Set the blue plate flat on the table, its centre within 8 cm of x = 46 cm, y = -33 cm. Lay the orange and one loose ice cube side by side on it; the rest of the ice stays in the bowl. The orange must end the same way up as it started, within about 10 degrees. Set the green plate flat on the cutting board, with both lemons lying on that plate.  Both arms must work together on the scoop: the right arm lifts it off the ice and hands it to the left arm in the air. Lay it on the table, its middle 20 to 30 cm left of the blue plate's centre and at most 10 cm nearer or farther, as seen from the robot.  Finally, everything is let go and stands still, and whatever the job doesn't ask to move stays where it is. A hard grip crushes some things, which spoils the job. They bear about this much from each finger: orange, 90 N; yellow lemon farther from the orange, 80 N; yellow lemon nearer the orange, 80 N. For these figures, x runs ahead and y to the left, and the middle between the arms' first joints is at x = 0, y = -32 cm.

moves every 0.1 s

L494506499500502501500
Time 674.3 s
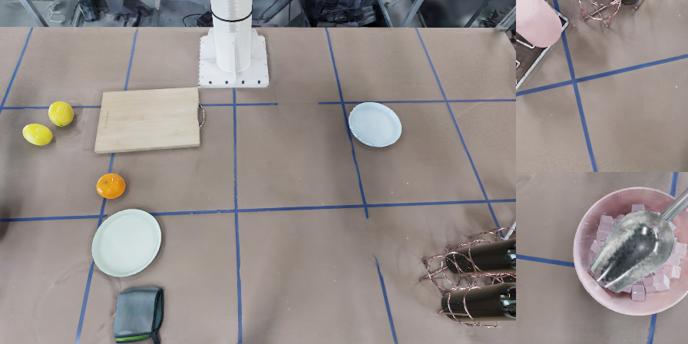C565 R315656316506600500402506480087 L686644346489599500402489516087

L477522499501507502500
L452546501503514505500
L424572508505522509500
L399593521507529513500
L415578521506525511500
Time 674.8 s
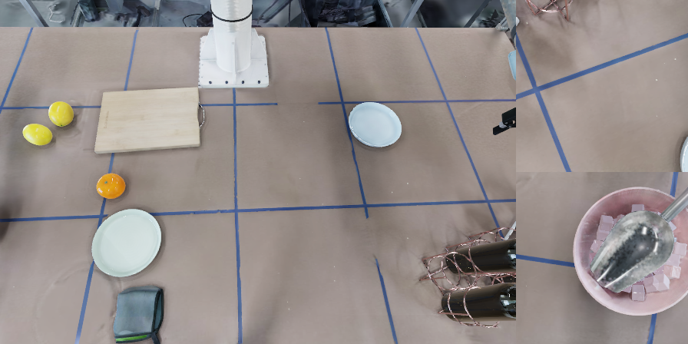C565 R315656316506600500402506480087 L670659347484598506407483532087

L405584538507528514500
L402585554509529515500
L422567547508523513500
L422565558509523514500
L431556560509521513500
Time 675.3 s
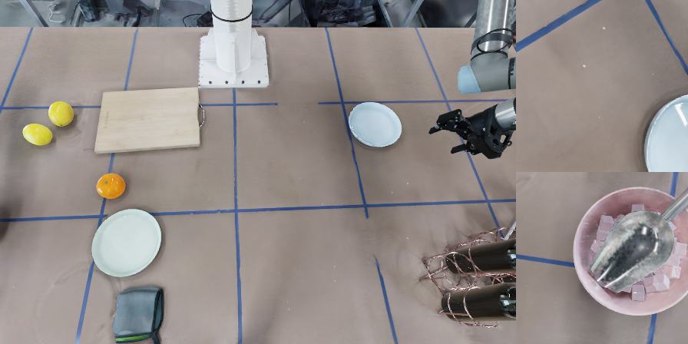C565 R315656316506600500402506480087 L643682360473594519422467553087

L443545554508518511500
L460532541506513508500
L476519526503508505500
L487510514502504503500
L494505507
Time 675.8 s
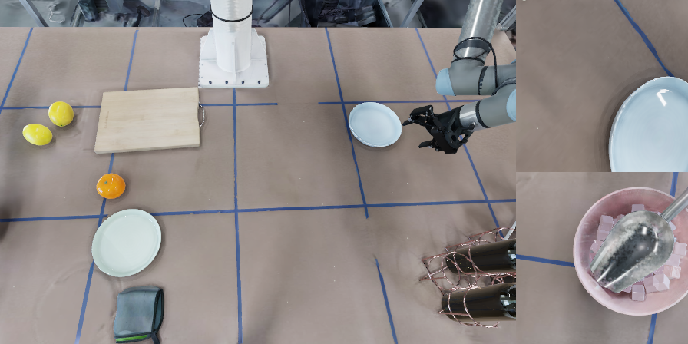C565 R315656316506600500402506480087 L632691371469591528432458560087

L497502503
L499501502
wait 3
R502501498
R507505493499501499500
R515510484498503499500
R526516474497505497500
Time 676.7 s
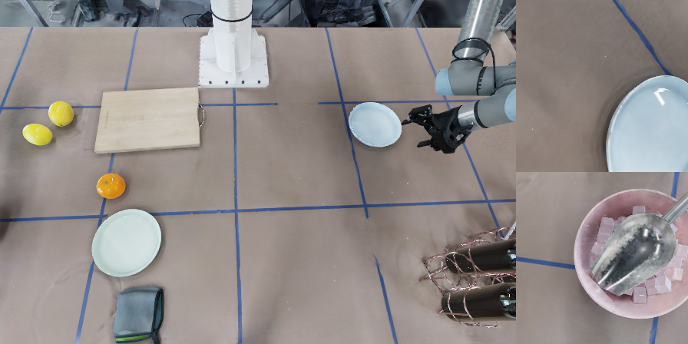C565 R316657314506600499402506481087 L631692372468590529433457560087

R538523466496507496500
R550530459496509494500
R562535455496511493500
R573540453496512491500
R583543455496513489500
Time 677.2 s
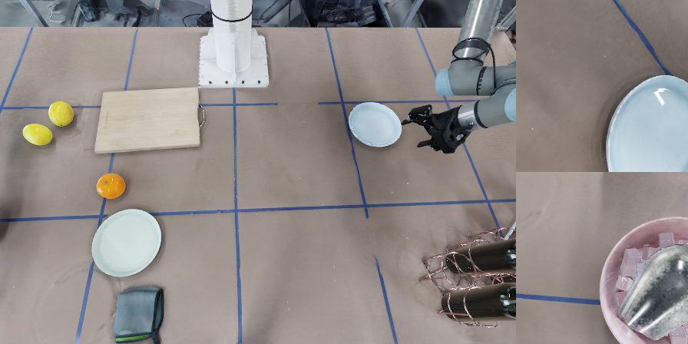C565 R331666302512599494401511490087 L631692372468590529433457560087

R591545459497514487500
R598546465499514485500
R601546472500514484500
R602544480502514483500
R600541488503513483500
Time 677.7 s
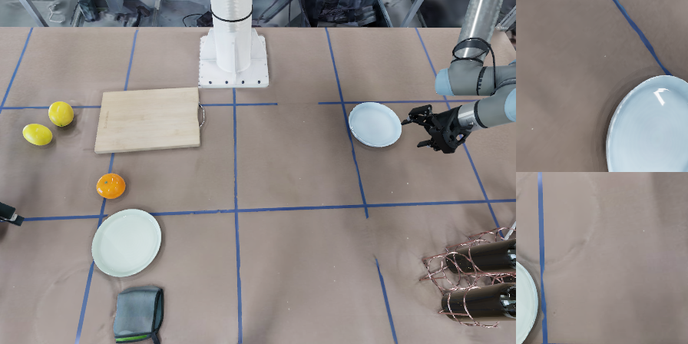C565 R359680292525596490403526504087 L631692372468590529433457560087

R595538495504512484500
R587533500505511485500
R576528504505509487500
R562522506505507489500
R546515506504505492500
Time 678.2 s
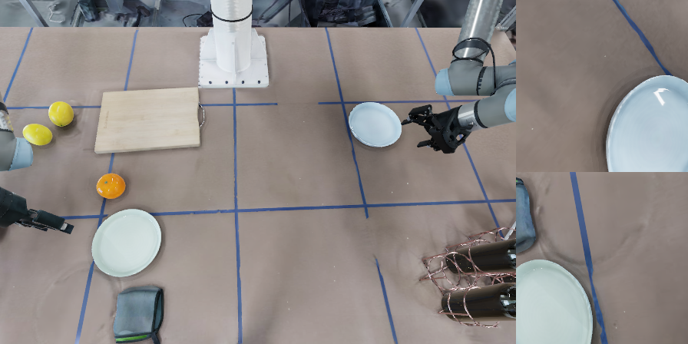C565 R384690291538592490409539516087 L631692372468590529433457560087

R530510505503503495500
R517505503502502497500
R509503502
R505501501
R503500500
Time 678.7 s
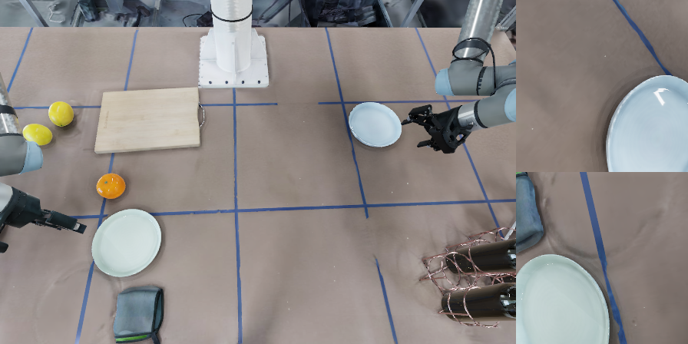C565 R389692292541591491411542519087 L631692372468590529433457560087

R502500500
hold
hold
R504505500500500500460 L498505501500500500460
R507510500500500500460 L496511502500500500460
R509515500500500500460 L494516504500500500460
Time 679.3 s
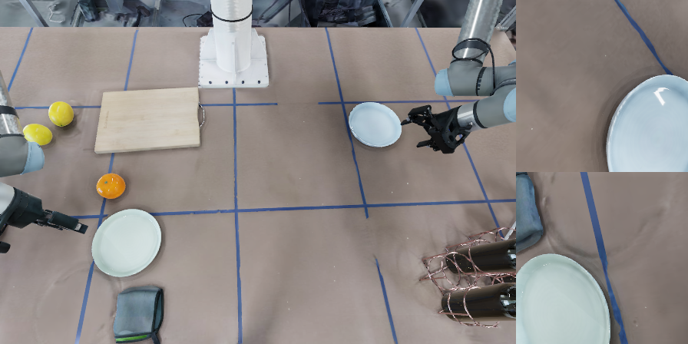C565 R390693292541591492411542519082 L631693372468590529433457560080

R510519499 L492519504
R511520499500500499460 L492520505499500500460
R511521499499500499463 L491521505499500500467
R511521500499500499477 L491522505499500500479
R511522500499500500478 L491522505500500500479
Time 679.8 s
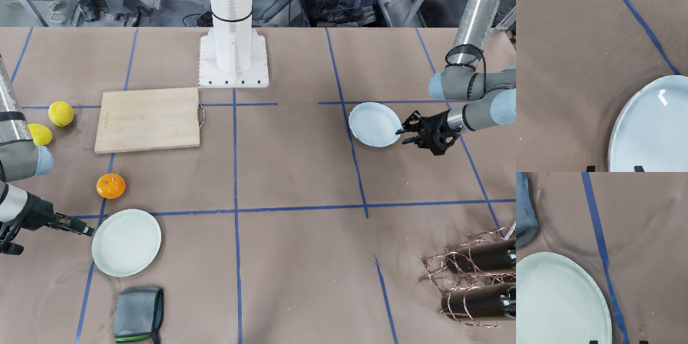C565 R393699292541591491411542519035 L629699374469591528433458561031

R512522500500500500486 L491523505500500500490
R511522500 L491522505
R509516499 L493517504
R506511500 L495511503
R504506500500500500474 L497506502500500500474
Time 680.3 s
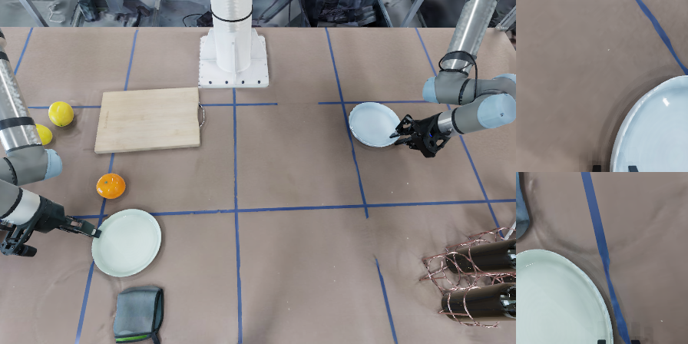C565 R396704292541591491411542519026 L627704375469591528433458561026

R502503500500500500474 L498503501500500500474
R502501500500500500474 L499501500500500500474
hold
R501500499500500500484 L499500500500500500487
L499500500500500500495
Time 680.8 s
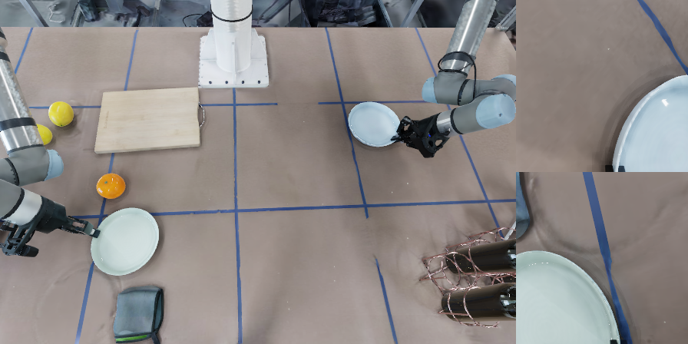C565 R396705292541591491411542519004 L627705375469591528432458561004

L499500500500500500495
L499500500500500500495
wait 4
R500484502 L489483496500498500495
R499467503 L479466493500495500495
R499456510500497500497 L463456489500491500495
R498450516499495500497 L452452486500487500495
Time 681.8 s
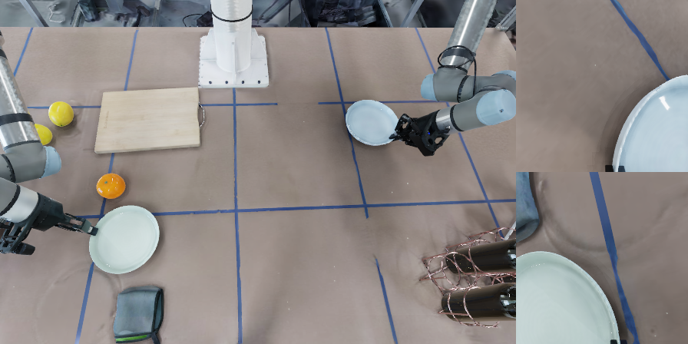C565 R397699293541591492411542518003 L621699374468591527430458558004

R498450528499491500497 L443452483500484500495
R498451538499487500497 L438453482500483500495
R498452550500483500497 L435453480500482500495
R498453559500480500497 L433454480500482500495
R498453565500478500497 L432455480500482500495
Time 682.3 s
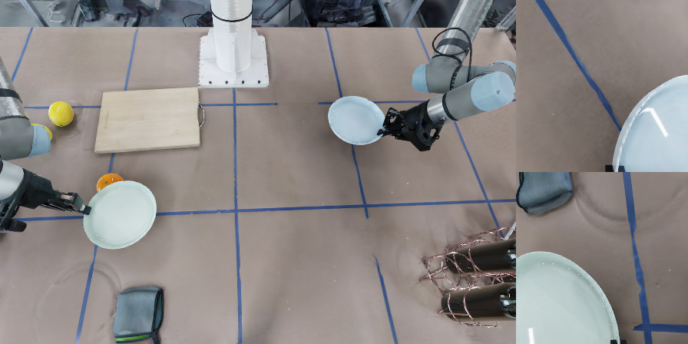C565 R396685305542591497409542506003 L603685368464591521421458545004

R498453569500477499497 L431455480500482500495
R499464553500483499497 L448466485500487500495
R499475536500488499497 L464476490500491500495
R499485520500494500497 L480486495500495500495
R499492510500497500497 L490493498
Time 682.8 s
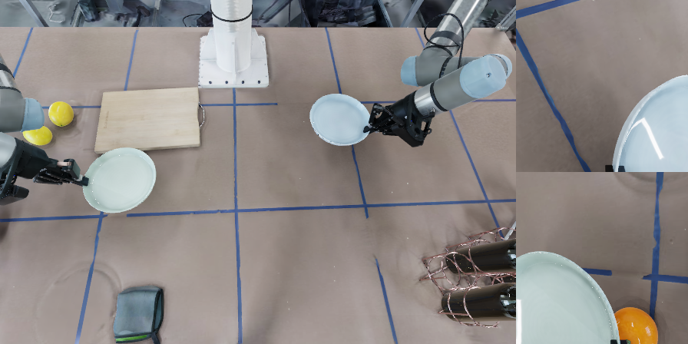C565 R396676320542590505410543491003 L589676364461591516416458535004

R499495504 L496497499
R499497502 L499499499
R499498501
hold
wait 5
L494504496
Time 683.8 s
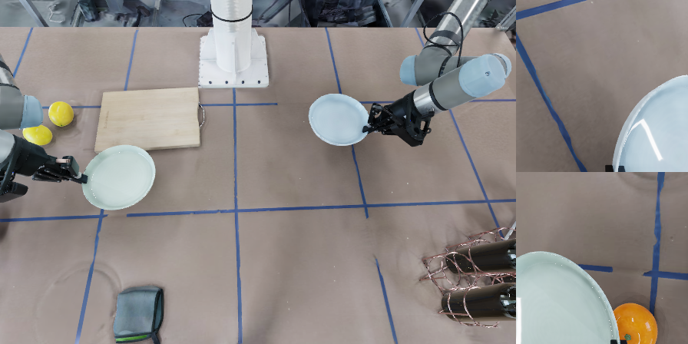C565 R396675321542590505410543490003 L588675364461591516416458534004

L476514484500498500495
L447529469500496499495
L411544455500494499495
L375554446500492499495
L393544456500493499495
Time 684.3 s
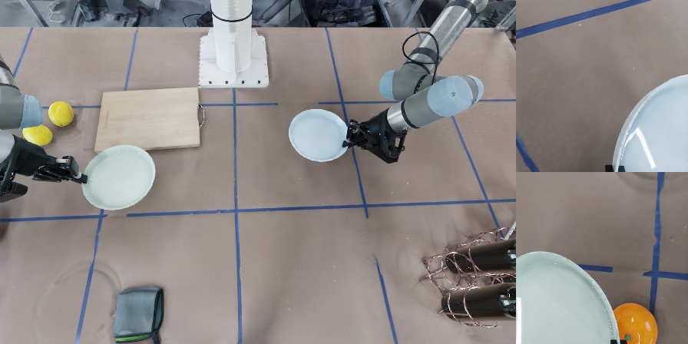C565 R396675321542590505410543490003 L570684354462591514414459530004

L371544459500492500495
L403530473500494500495
L382531475500493501495
L370528479500492501495
L393521485500493501495
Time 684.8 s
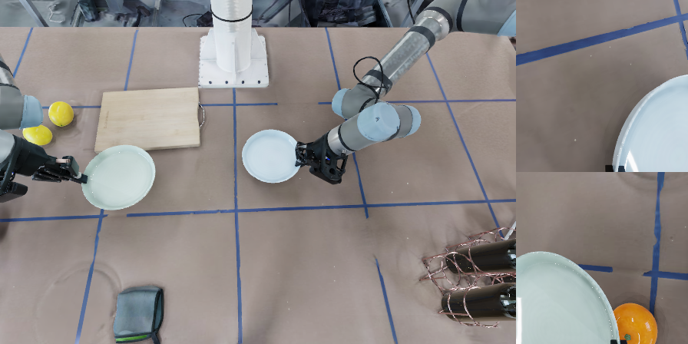C565 R396675321542591505410543490003 L536695344461591511412459524004

L394517490500493502495
L415511495500495502495
L439507498500496501495
L461504500
L478502501
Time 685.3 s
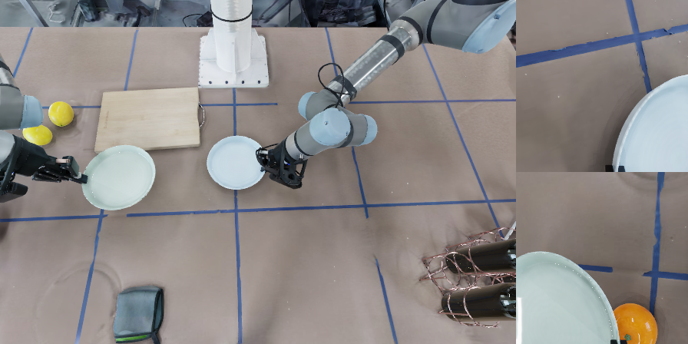C565 R396675321542591505410543490003 L513698341459591509411458519004

L489502501
L494501502
L497501502
L498501502
L498500501
L498500501
L498500501
L498500501
L499501501
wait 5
R501509514500498500497
R503530551500495501497
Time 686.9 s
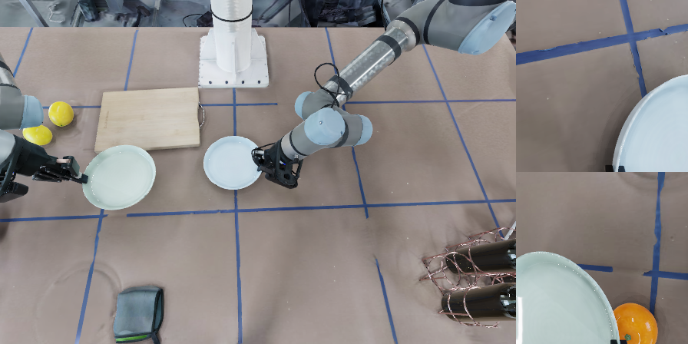C565 R396676322542591505410542490003 L511699341459591509411458518004

R504552602500490502497
R503548595500491502497
R501552631500488501497
R499536601500491501497
R496531624500489500497
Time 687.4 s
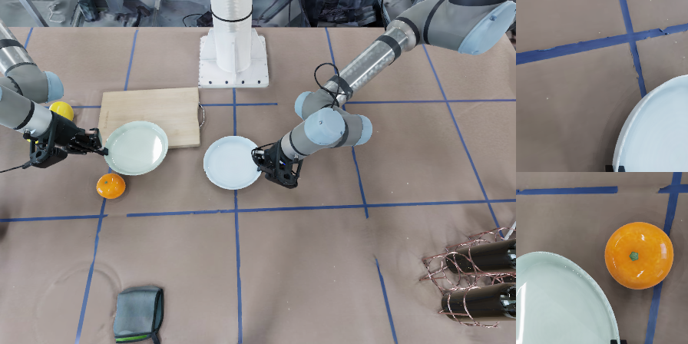C565 R397690352540591509411541481003 L511699342459591509411458518004

R493521628500489499497
R494513603500491499497
R494506585500492498497
R496501554500495499497
R497499532500497499497
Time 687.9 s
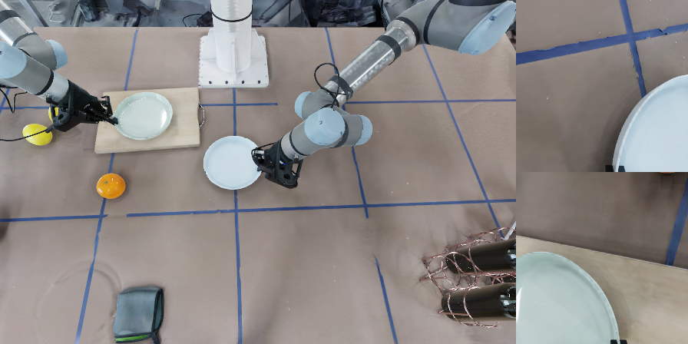C565 R395695381540591513413542473003 L511699342459591509411458518004

R498499517
R499499508
R499499504
R499500502
hold
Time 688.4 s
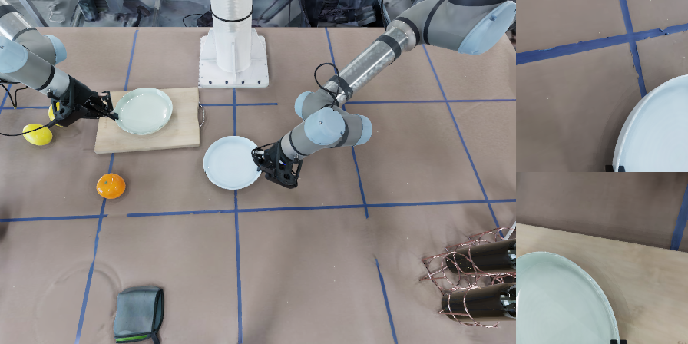C565 R395694384540591513414542472003 L511699342459591509411458518004

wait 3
R500506500 L500505500
R500512500 L500511501
R500518500 L500517501
R501520500 L499521501
R501516499 L498517501
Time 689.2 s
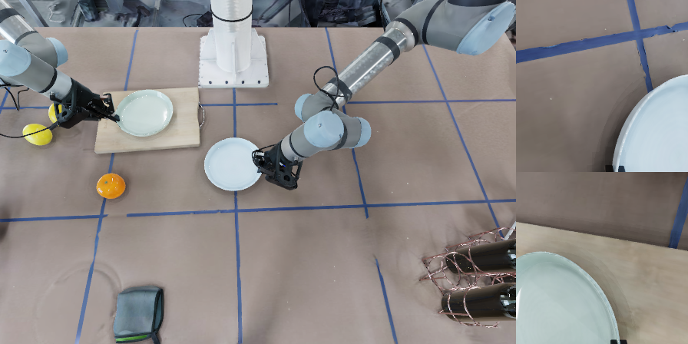C565 R395698384540591513414542472003 L511702342459591509411458518004

R501511499 L498512501
R501507499500500500523 L498507501500501501521
R501503500500500500523 L498503501500501501521
R501502500500500500523 L499501500500501501521
R501501500500500500523 L499500500500501500521
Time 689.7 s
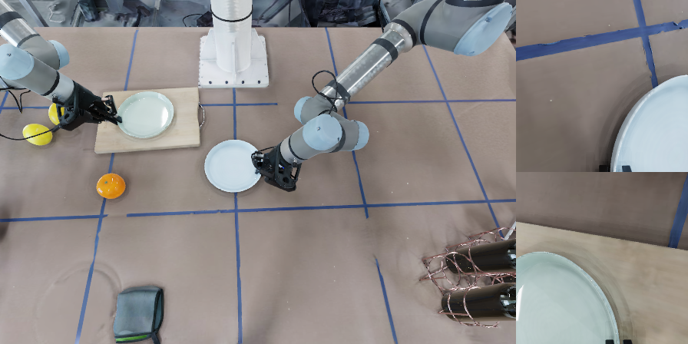C565 R395700384540591513414542472019 L511705342459591509411458519020

R500501500500500500514 L500499500500500500511
L500499500
hold
hold
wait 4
R491483498499501501500 L513483498500500501500
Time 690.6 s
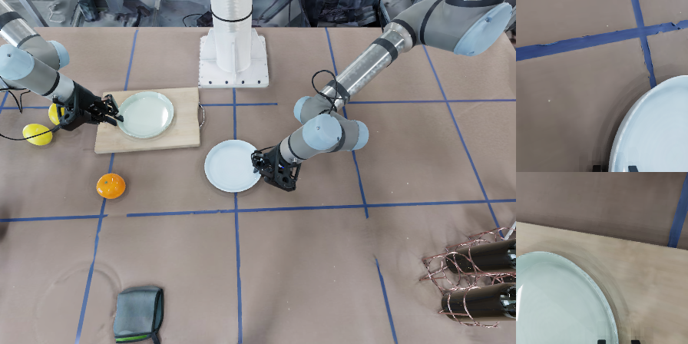C565 R395700384540591513414542472026 L511704342459591509411458519026

R481465498499501503500 L524466494499499502500
R470454501498502507515 L541455489498496505505
R462449505497502511515 L554449483497494508505
R458449508496503515527 L562449481497491511509
R455450511495503517527 L567449479496490513509
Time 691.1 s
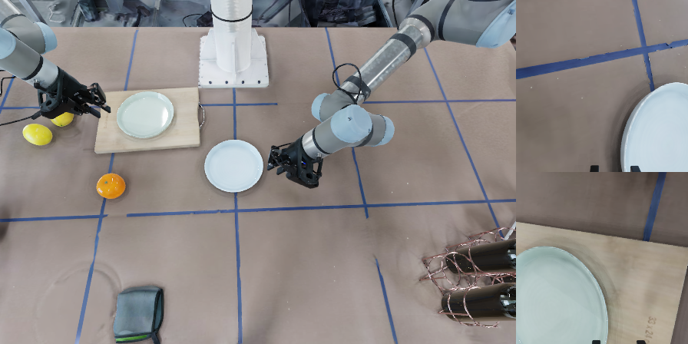C565 R386688385533594510410534473038 L523692338453588505413453515030

R454451512495504518529 L569450478496490513508
R453451512495504519523 L571450478496490514507
R453451513495504519527 L571451478496490514508
R453451513495504519523 L572451478496490514507
R453451513495504519527 L572451478496489514508
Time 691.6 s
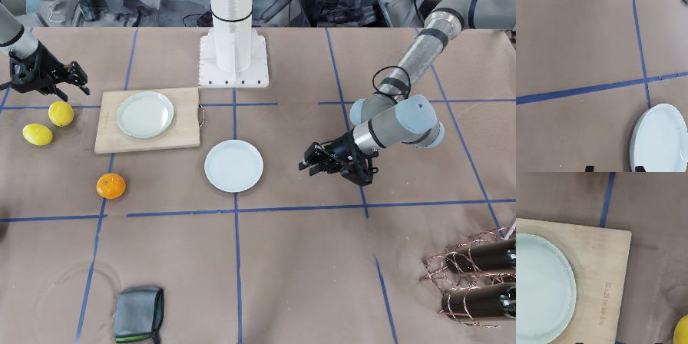C565 R373674388514599504404515475068 L543678332441580496420441509040

R452451513495504519523 L572451478496489514507
R464463510496503514516 L555463483497492510500
R475474507497502510512 L539475489498494507500
R485485504498501505500 L523486494498497504500
R492492502 L512493497
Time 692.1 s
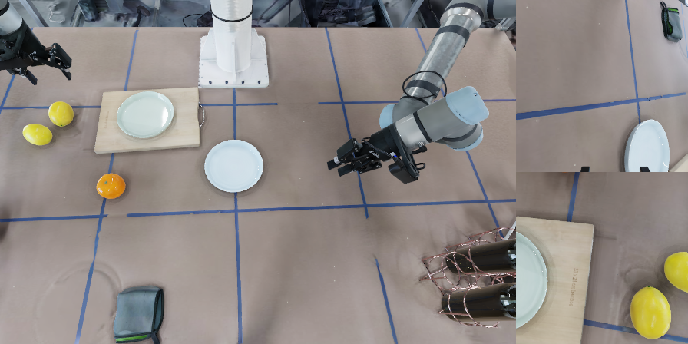C565 R363664391501600500402501478087 L558667327434574488425434504045

R496496501 L506497498
R498498501 L503499498
R499498501 L502499498
L502500498
L501500499
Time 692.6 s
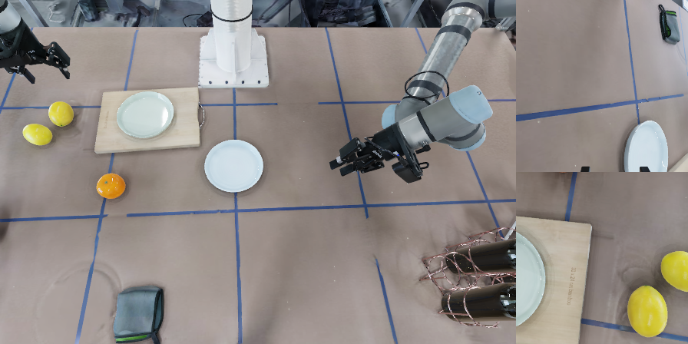C565 R362663391500600500402500478087 L559667327433573488426433505045

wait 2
R495507501
R483527504
R466551508
R448571514
R438576519
R442565519
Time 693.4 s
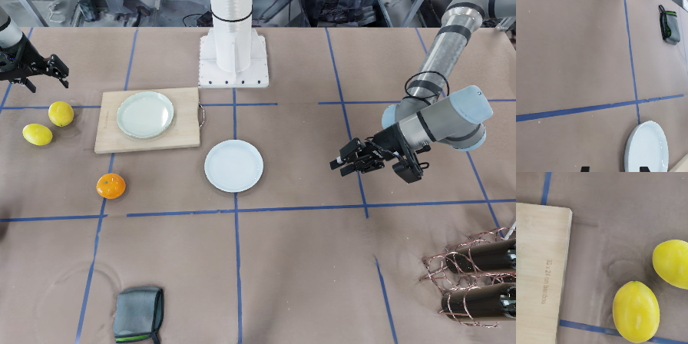C565 R352678394501600500403501478087 L559667327433573488426433504045

R456546515
R471527510
R484515505
R491507502
R495504501
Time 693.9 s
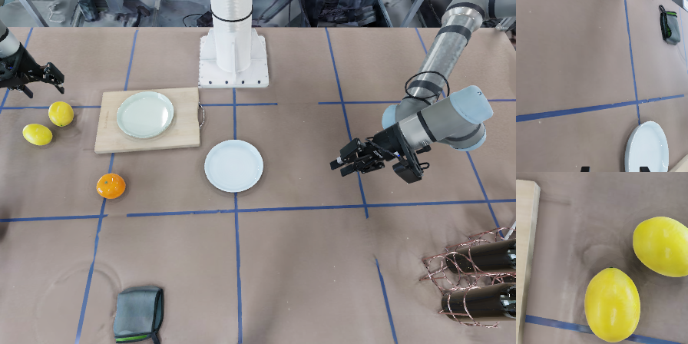C565 R344687397501600500403501478087 L559667327433573488426433504045

R497502501
R498501500
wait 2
R499507498
R500512496
R501517494500499501500
R503521492
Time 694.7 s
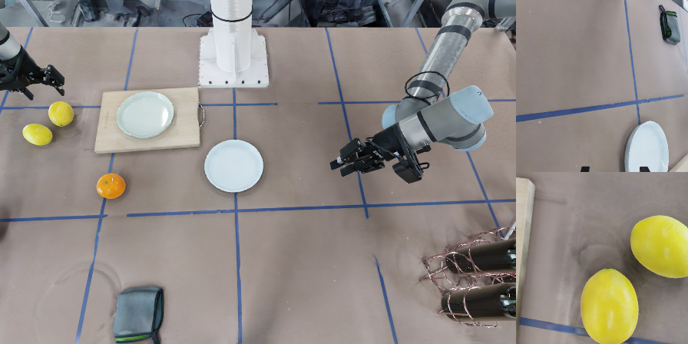C565 R343689396500600500403500478087 L559667327433573488426433504045

R503522491
R503524491
R503519492
R503520492
R503520492501499500500
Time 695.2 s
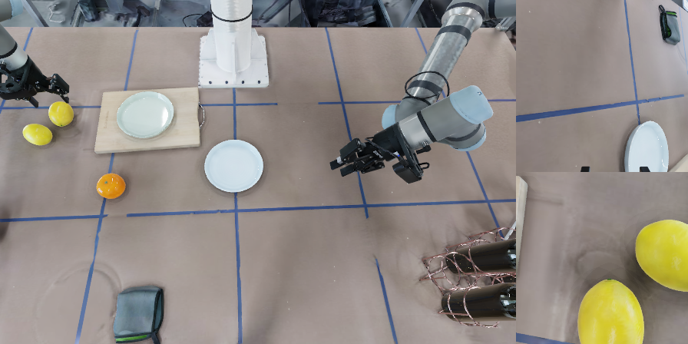C565 R344695394500600500403500477087 L559667327433573488426433504045

R503521492
R503522491
R503523491
R503523490500499500500
R503519492
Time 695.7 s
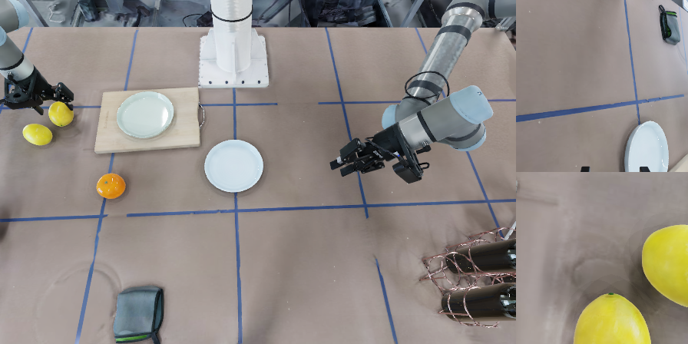C565 R344701391500600501403500476087 L559667327433573488426433504045

R502514494
R502508496
R502505498500499500460
R502503499500499500460
R501502499500500500460
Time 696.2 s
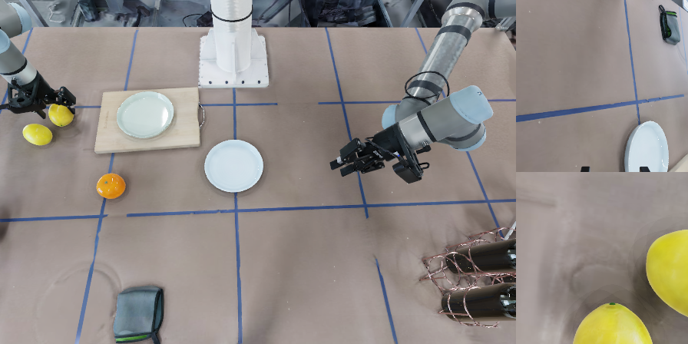C565 R345704390500600500403500475082 L559667327433573488426433504045

hold
R501501500500500500460
R501501500500500500460
R501501500500500500460
R501501500500500500460
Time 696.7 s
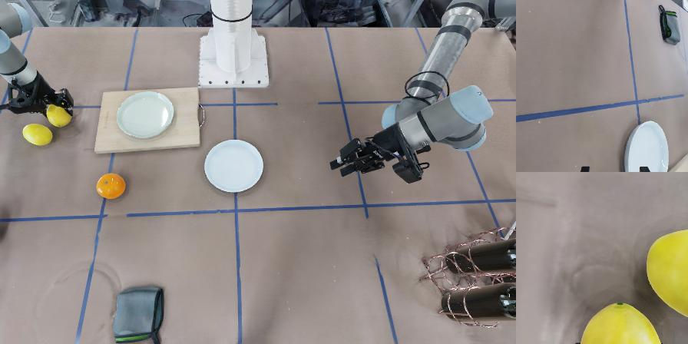C565 R345704390499600500403500475064 L559667327433573488426433504045

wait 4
R503478500
R504456500
R521443499500506500490
R535437499500512500490
R552439498500518500490
R564443498500522500490
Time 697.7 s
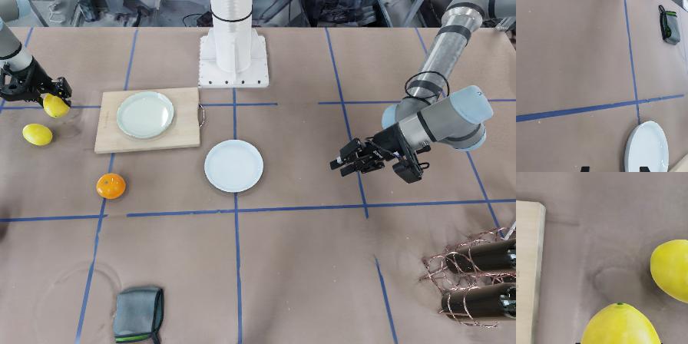C565 R352689390499600500401500483064 L559667327433573488426433504045

R571446498500524500490
R576448498500524500490
R559461499500519500490
R541473499500513500490
R523484500500507500490
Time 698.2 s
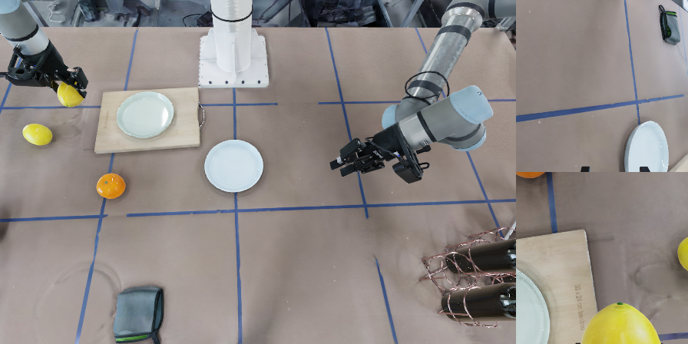C565 R370676390499600501400499505064 L559667327433573488426433504045

R512492500500504500490
R506496500
R504498500
R503499500
R502500500
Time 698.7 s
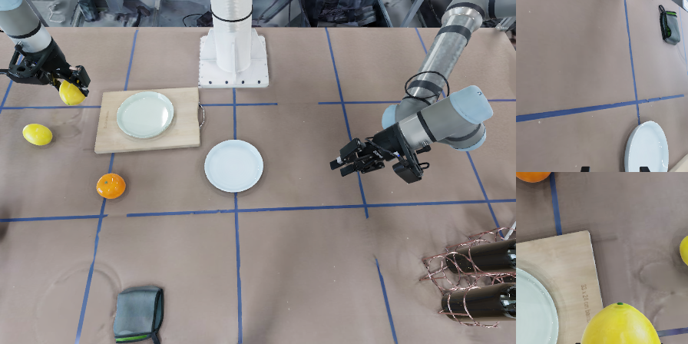C565 R372674390499600501400499507064 L559667327433573488426433504045

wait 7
R506503498
R523513495500502500490
R547525491500504500490
R576537489500506500490
R603544489500508500490
